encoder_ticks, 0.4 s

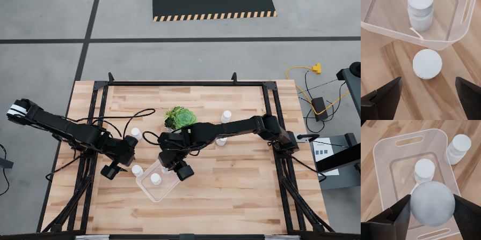R joints 9 129 120 -52 -12 -19, -114 76 165, -27 47 -84, 86 51 1, 37. L joints -17 61 36 -40 8 9, -97 242 107, -23 -39 -89, -87 49 1, 53. Camera -324 28 1060, 41 0 -91, 0 -100 0
2146,3515,3410,1460,1916,1830,37,1854,2740,2457,1594,2135,2146,53

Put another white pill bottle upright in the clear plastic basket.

2154,3568,3415,1476,1930,1828,24,1855,2740,2457,1594,2135,2146,54
